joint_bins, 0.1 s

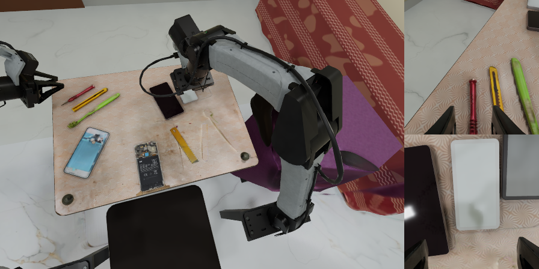R joints 22 123 103 -54 4 12, 451 -140 84, 28 4 -96, 16 -99 0, 71. L joints 7 127 92 -22 52 50, 521 244 97, 43 -74 -51, -86 -51 1, 30. Camera 91 -22 614, 33 -21 -92, -25 -96 12

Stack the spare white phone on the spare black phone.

127 127 118 140 129 129 181 128 128 128 128 128 128 81
